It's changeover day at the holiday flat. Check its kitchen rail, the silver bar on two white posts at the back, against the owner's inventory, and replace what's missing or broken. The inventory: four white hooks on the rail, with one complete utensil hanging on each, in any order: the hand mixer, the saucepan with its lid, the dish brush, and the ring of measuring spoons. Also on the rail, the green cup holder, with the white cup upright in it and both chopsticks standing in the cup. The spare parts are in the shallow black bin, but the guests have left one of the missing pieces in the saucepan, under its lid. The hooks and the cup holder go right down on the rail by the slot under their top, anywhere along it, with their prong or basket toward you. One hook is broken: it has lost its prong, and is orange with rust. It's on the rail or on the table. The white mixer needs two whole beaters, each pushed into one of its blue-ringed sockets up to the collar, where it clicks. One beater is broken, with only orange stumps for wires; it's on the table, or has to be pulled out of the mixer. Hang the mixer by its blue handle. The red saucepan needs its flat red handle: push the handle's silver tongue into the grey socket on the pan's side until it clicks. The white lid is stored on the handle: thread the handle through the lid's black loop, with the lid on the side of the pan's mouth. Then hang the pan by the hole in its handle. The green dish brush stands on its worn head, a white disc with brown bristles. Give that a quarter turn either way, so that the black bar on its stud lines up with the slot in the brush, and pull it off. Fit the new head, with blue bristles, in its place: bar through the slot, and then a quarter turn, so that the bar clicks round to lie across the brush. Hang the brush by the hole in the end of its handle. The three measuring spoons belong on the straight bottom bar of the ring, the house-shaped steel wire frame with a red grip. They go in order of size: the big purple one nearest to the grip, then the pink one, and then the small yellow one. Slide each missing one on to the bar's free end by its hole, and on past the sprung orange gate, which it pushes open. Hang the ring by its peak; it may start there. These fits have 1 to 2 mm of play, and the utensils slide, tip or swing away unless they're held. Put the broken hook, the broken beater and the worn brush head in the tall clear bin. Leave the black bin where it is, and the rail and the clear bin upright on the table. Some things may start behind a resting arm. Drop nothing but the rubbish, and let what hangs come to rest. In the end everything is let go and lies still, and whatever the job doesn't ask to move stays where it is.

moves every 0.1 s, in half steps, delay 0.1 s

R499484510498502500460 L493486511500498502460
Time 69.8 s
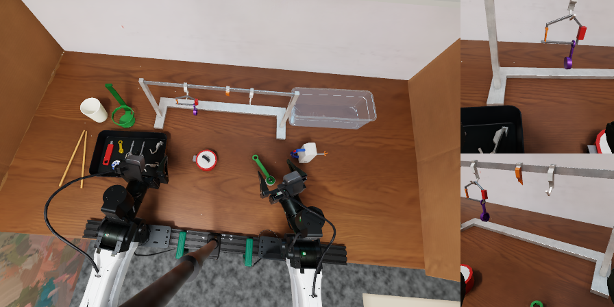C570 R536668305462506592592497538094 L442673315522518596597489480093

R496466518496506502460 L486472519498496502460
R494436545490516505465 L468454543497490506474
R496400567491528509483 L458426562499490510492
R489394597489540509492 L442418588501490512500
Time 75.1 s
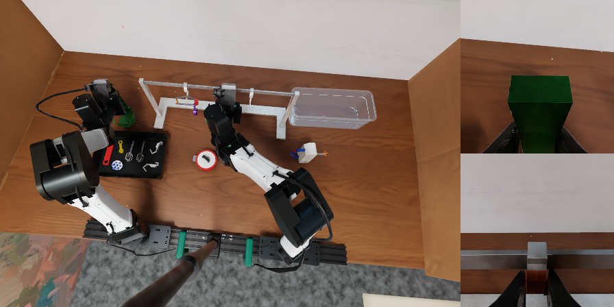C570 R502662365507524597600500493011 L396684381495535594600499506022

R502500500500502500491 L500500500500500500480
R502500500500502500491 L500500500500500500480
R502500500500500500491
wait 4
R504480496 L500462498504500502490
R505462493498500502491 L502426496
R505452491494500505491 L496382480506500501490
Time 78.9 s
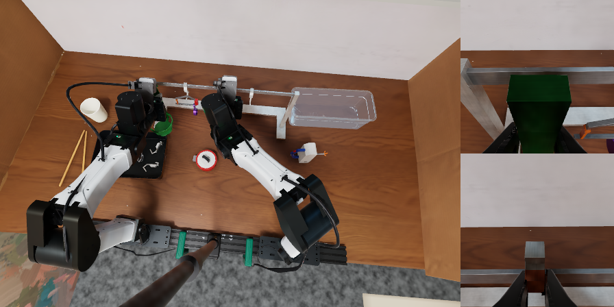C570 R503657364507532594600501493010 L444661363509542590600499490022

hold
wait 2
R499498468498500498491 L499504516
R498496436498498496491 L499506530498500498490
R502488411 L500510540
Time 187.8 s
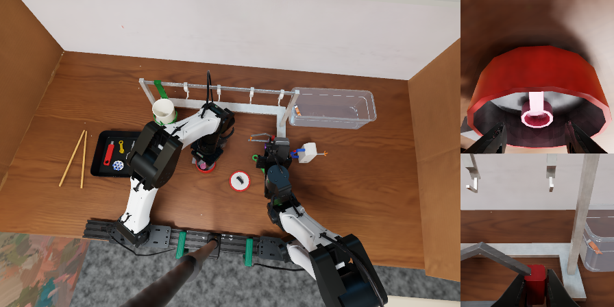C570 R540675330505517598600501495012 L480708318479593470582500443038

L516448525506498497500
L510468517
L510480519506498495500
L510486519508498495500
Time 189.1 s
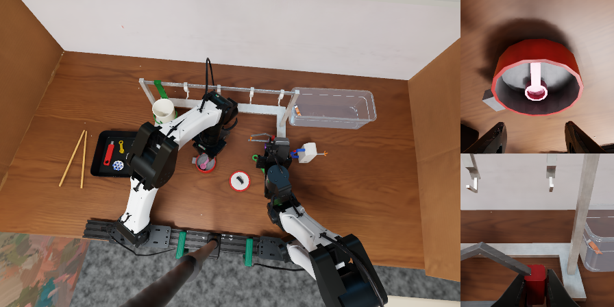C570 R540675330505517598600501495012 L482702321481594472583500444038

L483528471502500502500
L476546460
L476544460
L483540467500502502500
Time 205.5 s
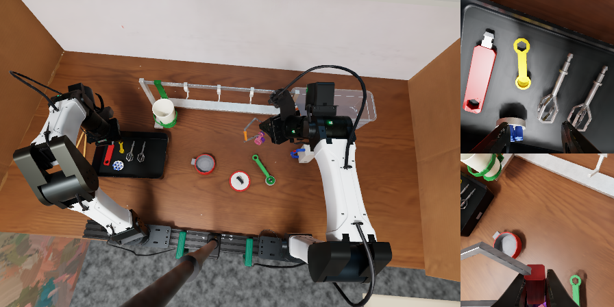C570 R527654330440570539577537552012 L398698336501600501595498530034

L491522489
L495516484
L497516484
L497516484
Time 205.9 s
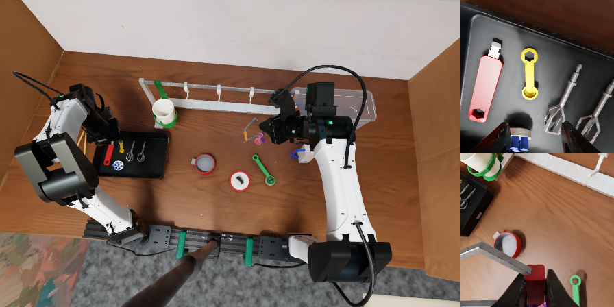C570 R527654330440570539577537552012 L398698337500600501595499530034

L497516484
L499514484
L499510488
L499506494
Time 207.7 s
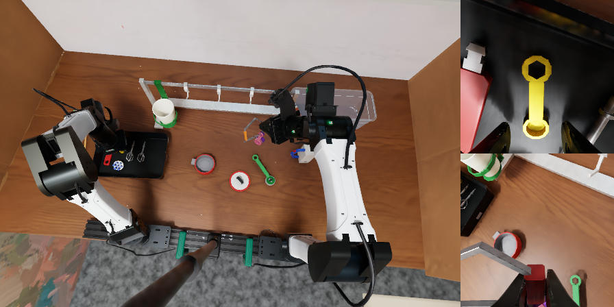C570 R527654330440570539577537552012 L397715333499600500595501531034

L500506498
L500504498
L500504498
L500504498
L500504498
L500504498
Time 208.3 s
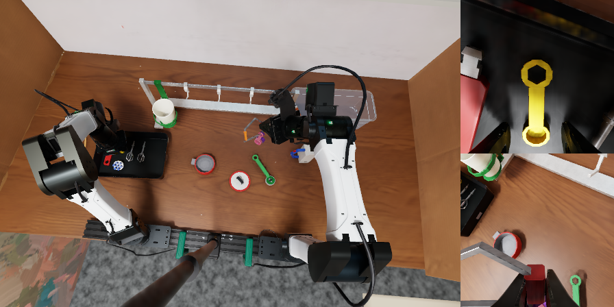C570 R527654330440570539577537552012 L397715333499600500595501530034

L500504498
L500504498
L500504498
L502504498
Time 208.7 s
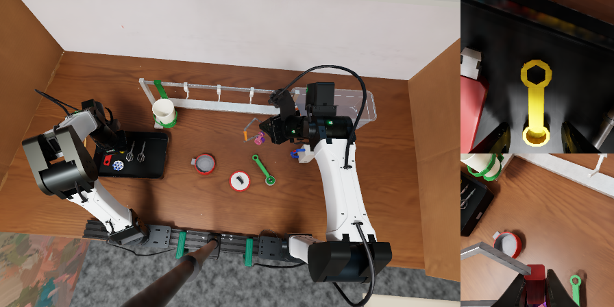C570 R527654330440570539577537552012 L397715333499600500596501530034

L502504498
L502504498
L500504498500500500467
L500504498500500500467
L497504494498500502485
L497504494496500502485
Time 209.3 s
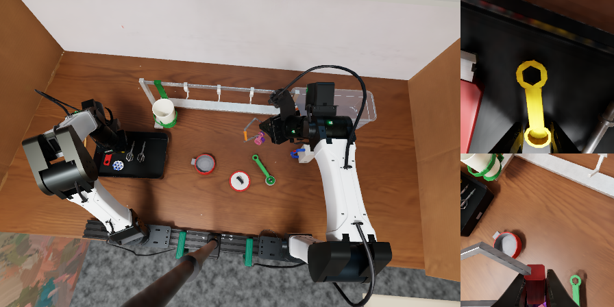C570 R527654330440570539577537552012 L398715334500600501596499530017

L497502494498500502485
L497502494
L497504494
L497504494
L497504494
L497502494
L497502494
L497504494
L497504494
L497504494
L497502494
L497502494
L497504494
L497502494
L493460507503500506490
L488416519509500507490
L502380522515506507490
L515350537529510505490
L568356516542524498490
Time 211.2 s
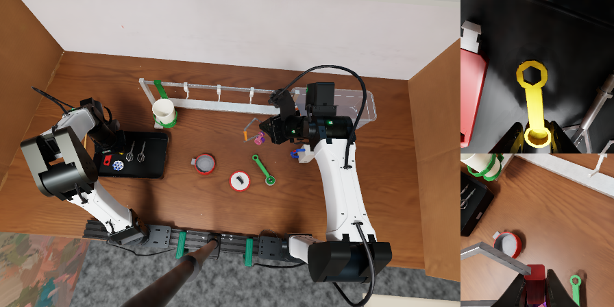C570 R527654330440570539577537552012 L398707331501600496596500529017

L618378493551536487490
L664396469554548477490
L678404467556552471490
L678404469557552469490
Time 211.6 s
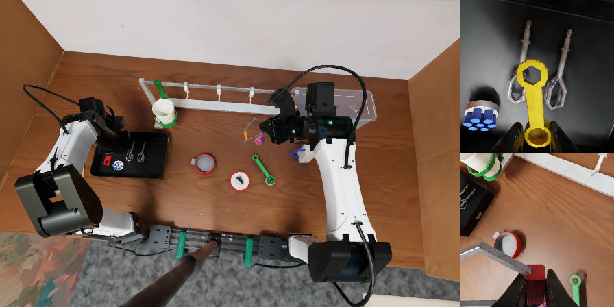C570 R527654330440570539577537552012 L417693326508598519599491509017

L678404467557552469490
L677406461555550467490
L675406458553548465490
L672406454549544465490
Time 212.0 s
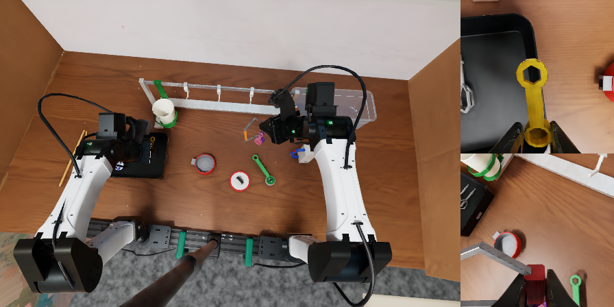C570 R527654330440570539577537552012 L448679320531584544593481470017

L670408450545544466490
L666408446545542466490
L659408443543540466490
L653408442543538468490
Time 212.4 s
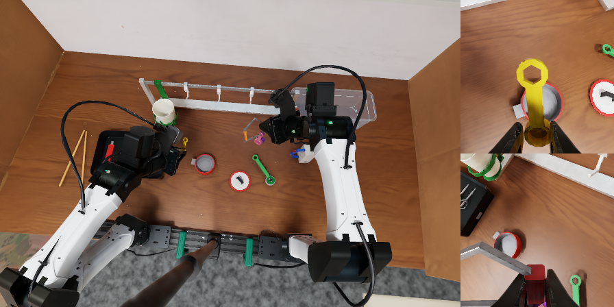C570 R527654330440570539577537552012 L475668314555566551579479442017

L647410444543536470490
L626424456538528476490
L608442470530522481490
L578472493517512488490
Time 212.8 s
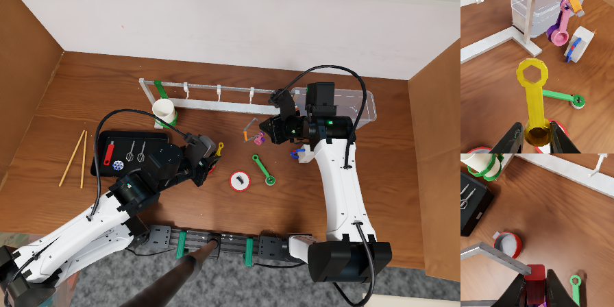C570 R527654330440570539577537552012 L500656307574545549561485422017

L557484509509506493490
L531482505506502495490
L518468496507502493490
L511450491509504489490
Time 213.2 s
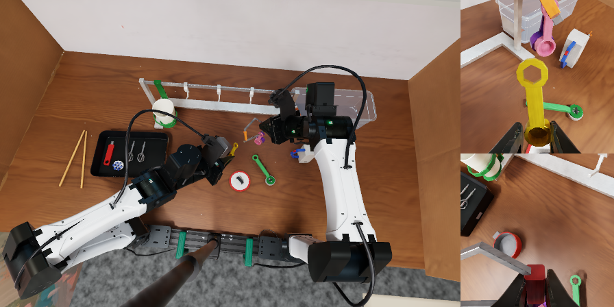C570 R527654330440570539577537552012 L506661309574546549561486422017

L511450491509504489490
L511450489507504489490
L511450489507504489490
L509452493507504489490
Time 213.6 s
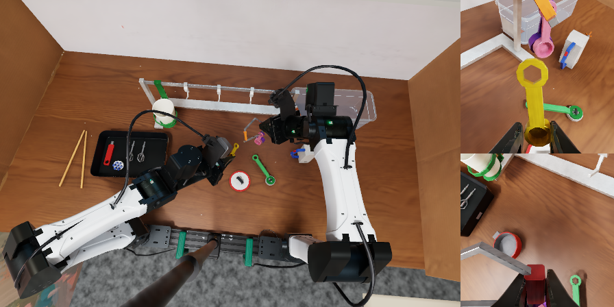C570 R527654330440570539577537552012 L506660309574545549560487421017

L506456495507502489490
L502470496503502494490
L502484496
L502494498
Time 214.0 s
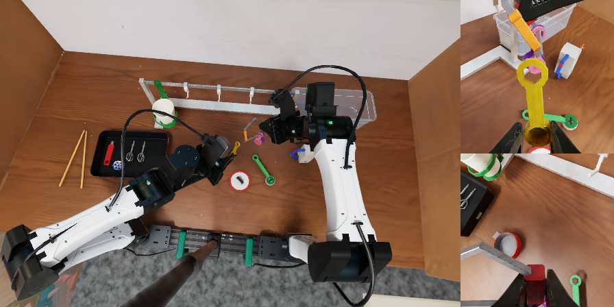C570 R527654330440570539577537552012 L507654308577540550559487420017

hold
hold
hold
hold
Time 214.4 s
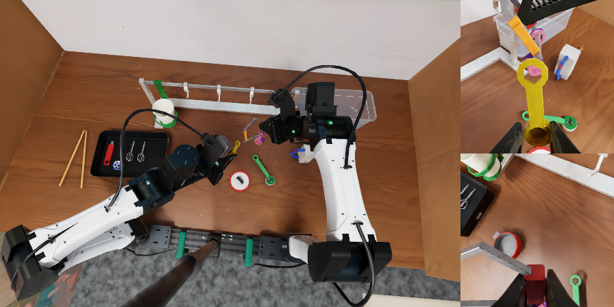C570 R527654330440570539577537552012 L507655308577541550559487420017

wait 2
L506504503
L513506505
L519510508
L521514510498500502490
L515516509
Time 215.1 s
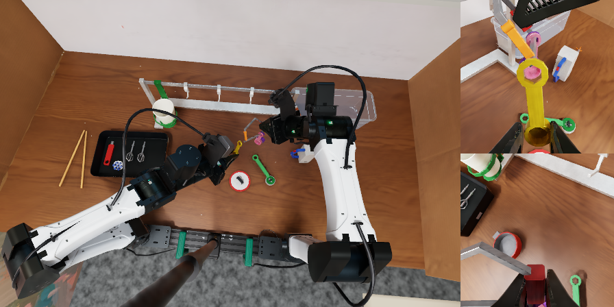C570 R527654330440570539577537552012 L509655308577541549558487420017

L509510507
L505506506
L505506506
L504508504
L504508504
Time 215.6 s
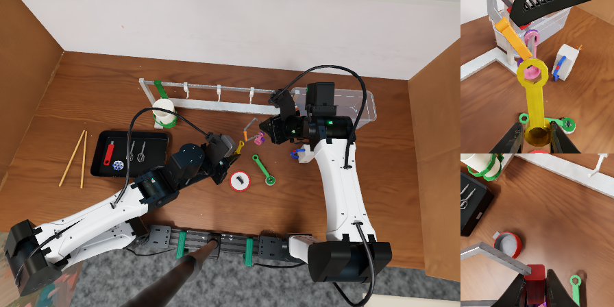C570 R527654330440570539577537552012 L510655309577541549558487420017

L502508504
L500506504
hold
hold
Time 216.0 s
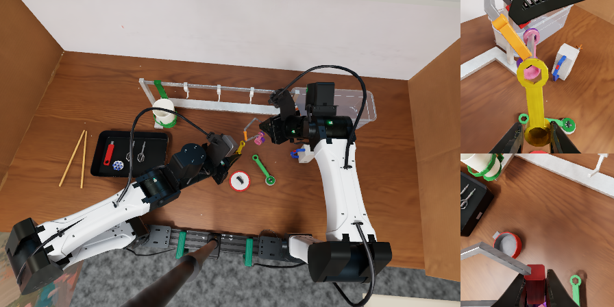C570 R527654330440570539577537552012 L510656309577542549558487420017

hold
L500504504
L503504508
L503504508
L500502504
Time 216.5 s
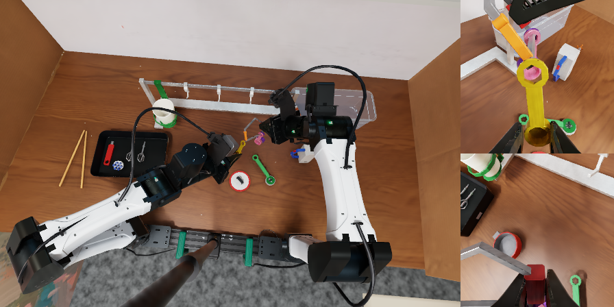C570 R527654330440570539577537552012 L511657309577542549558487420017

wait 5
L500496504
L501496506
L499496506
L497500506
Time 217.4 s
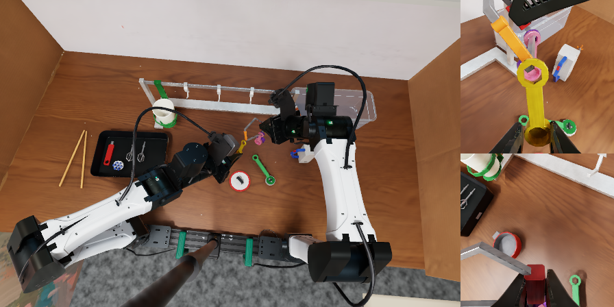C570 R527654330440570539577537552012 L511656310577542549558487420017

L496500504
L498500504
hold
hold
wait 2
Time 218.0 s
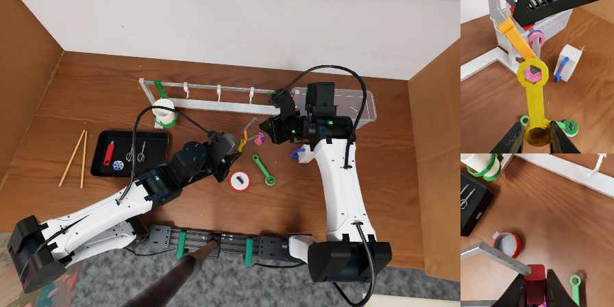C570 R527654330440570539577537552012 L511656311577542549559486420017

hold
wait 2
L502500500
L504500502
L506502501
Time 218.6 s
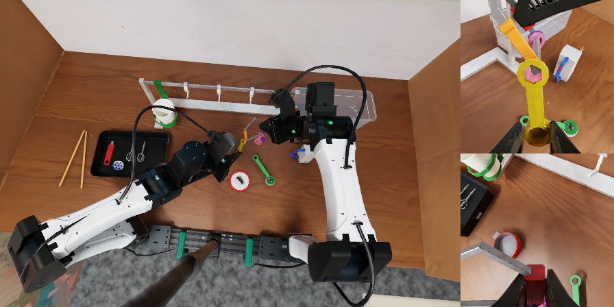C570 R527654330440570539577537552012 L511656311577542549558486420017

L506500501
L506500501
L504500500
L504500500
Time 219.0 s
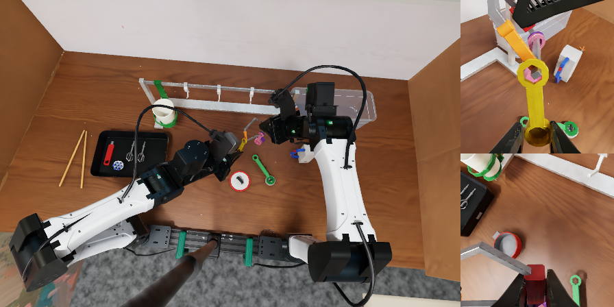C570 R527654330440570539577537552012 L512657311577542549558486420017

hold
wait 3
L513504505
L523508512
L528514518
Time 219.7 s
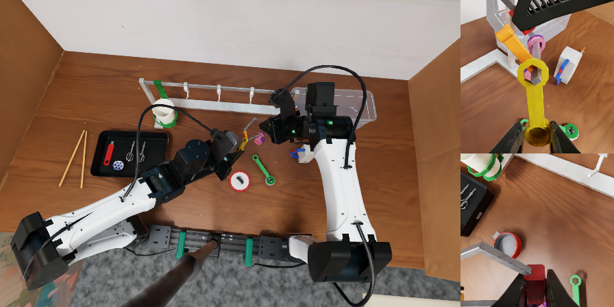C570 R527654330440570539577537552012 L514657313577541549558486420017

L528516518
L519512510
L508506503
hold
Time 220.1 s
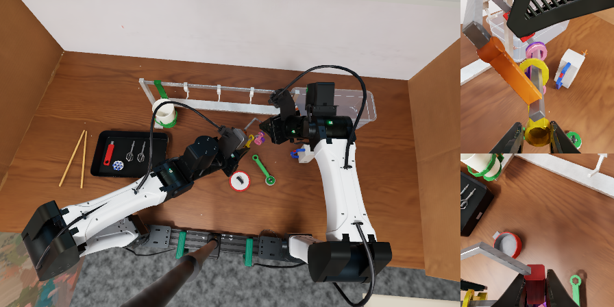C570 R527654330440570539577537552012 L517659315577542548558486420017

hold
hold
L500500498500498500514
L500500498500498500512
L502500498500498500509
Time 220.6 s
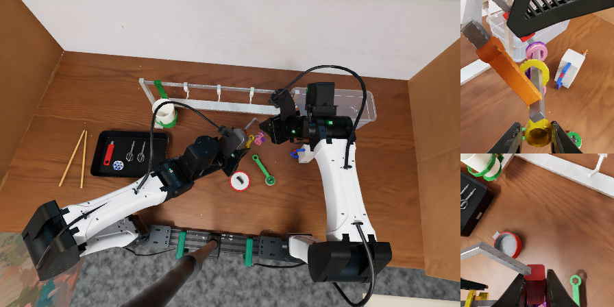C570 R527654330440570539577537552012 L517659315577542549558486420028

hold
hold
hold
hold
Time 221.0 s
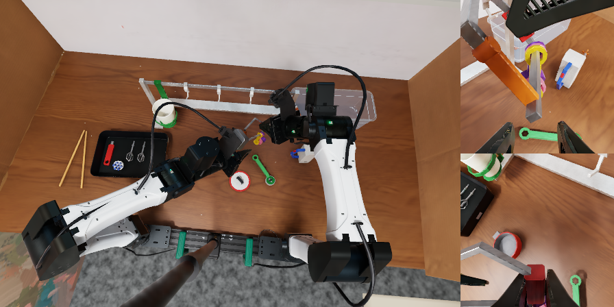C570 R527654330440570539577537552012 L517659315576542549559487420028

hold
L481502490498500502500
L460504480
R482506496506504497490 L439492470496498502500
R465512493514508495490 L422488463
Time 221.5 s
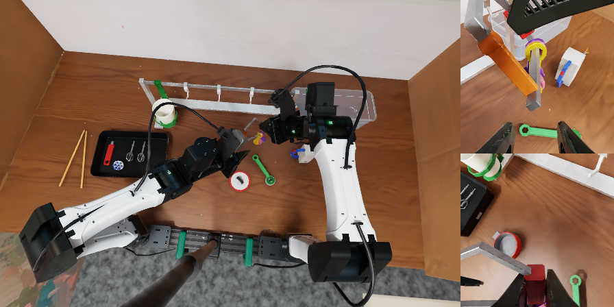C570 R526654330440569540577536553012 L514657312576542549559487420028

R436522500524526494490 L397508473489490507500
R419526512531542493490 L373530490481484512500
R408548523531558491490 L354552502471478515500
R415572536527572489490 L348560506467478515500
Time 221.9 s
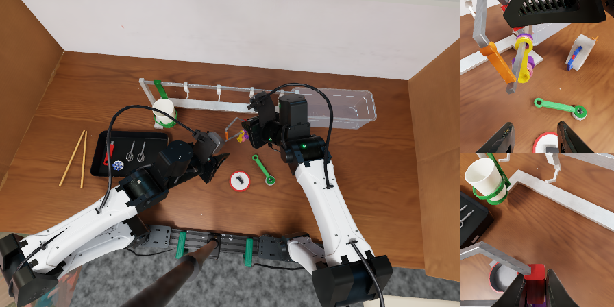C570 R507654333443557559580521557012 L494657311568551553568485428028

R424578547531582487490 L350550508467480513500
R435572556537590487490 L358536509471484511500
R435550562547594490490 L364536509471488511500
R432528567557598491490 L368530510473490511500
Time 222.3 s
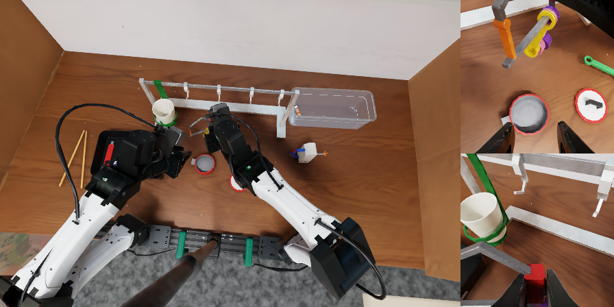C570 R483663339462540584592510537012 L465666315550569552584478450028

R452518565553592491490 L369530512475492512500
R468506563549584491490 L367532514475494512500
R510498561533566491490 L361530517477494514500
R533502557519546490490 L357530519479494514500
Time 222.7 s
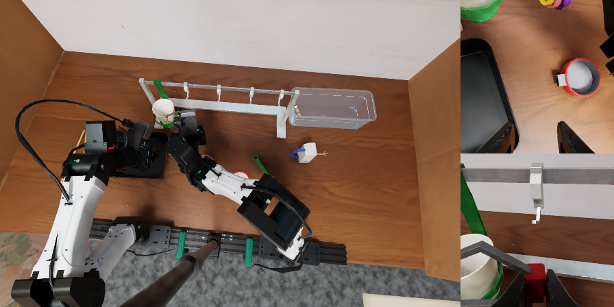C570 R469670350495517598600502505012 L436674318535585541593476472028

R538494537509530493490 L353532518479494516500
R530488521508522495490 L349534516478492518500
R521486512506516497490 L345536514474488521500
R517492506504514498490 L340540511472484521500
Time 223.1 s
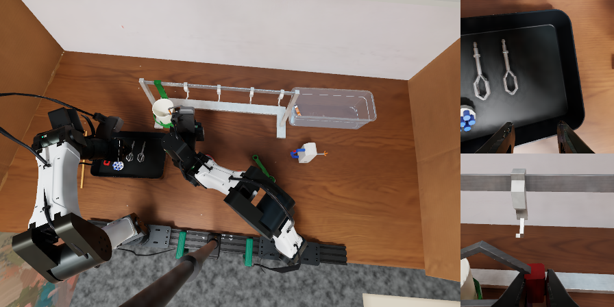C570 R472669353501514599600499499012 L413679322525591532596479484028

R515492507504512500490 L336542509468482521500
R515494507504512500490 L336542503466478521500
R513496505504510500490 L334542503466478521500
R509498505502506500490 L333542499464476521500
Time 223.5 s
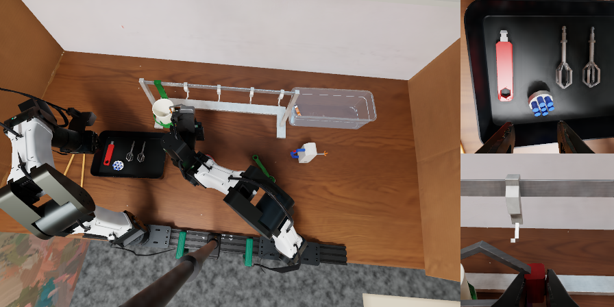C570 R473668353505513599600499495012 L382686327510598516599489502028

R506498503 L347546498466476519500
R504498502 L361550493467476517500
L410554486475482510500
L450558483484488505500
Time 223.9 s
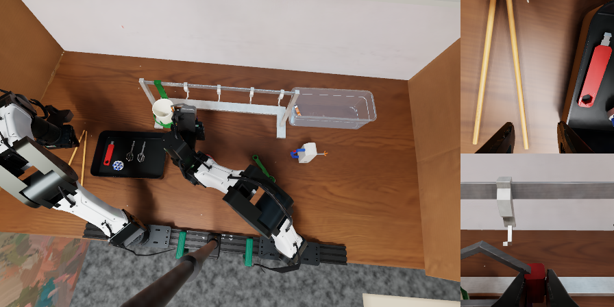C570 R474668354507512599600499493012 L362693329500600504599499512028

L484540481490494501500
L494526482494496499500
L502522478493496495500
L504522480493496493500
